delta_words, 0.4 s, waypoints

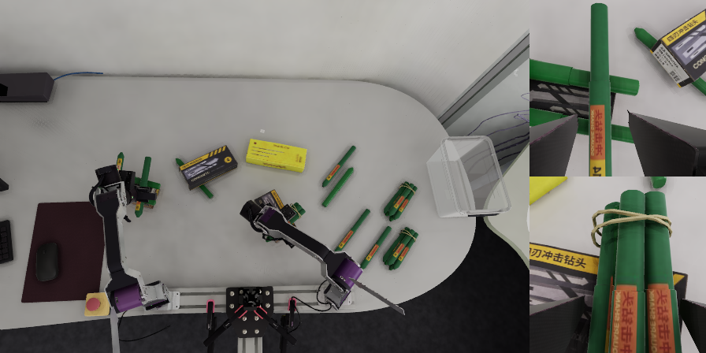R 123 1202 259, 31 91 26, 64 0 -77, 76. L -363 1130 344, 3 91 42, 100 0 -7, 40. Camera 1301, 5 94 33, 100 -5 0

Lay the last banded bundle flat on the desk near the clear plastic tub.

R right 0 open 1 L left 2 down 8 away 3 tipnear 1 close 1
